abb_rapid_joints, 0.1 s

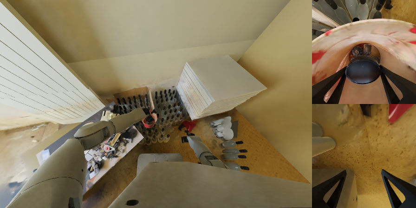R joints -5 -8 3 29 -2 -34 8, 323 -319 -153, 0 1 -100, 0 -100 -1, 89. L joints 39 31 -83 -66 36 44 16, 523 123 76, 9 -15 -99, -84 -54 1, 77. Torso joints -382. Base. Camera 162 62 1002, 51 -1 -86, -1 -100 1
T_ROB_R: MoveAbsJ [-5.2,-8.4,2.9,29.4,-2.3,-34.5,7.5], vmax, fine, tool0;
T_ROB_R: g_MoveTo 89.4;
T_ROB_L: MoveAbsJ [39.4,31.3,-83.3,-66.2,35.7,44.1,16.1], vmax, fine, tool0;
T_ROB_L: g_MoveTo 77.3;
Set_torso [-382.0];
Set_base [0.0,0.0,0.0];

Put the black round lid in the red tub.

T_ROB_L: MoveAbsJ [40.3,30.8,-86.8,-65.0,38.3,42.9,15.3], vmax, fine, tool0;
T_ROB_L: g_MoveTo 36.5;
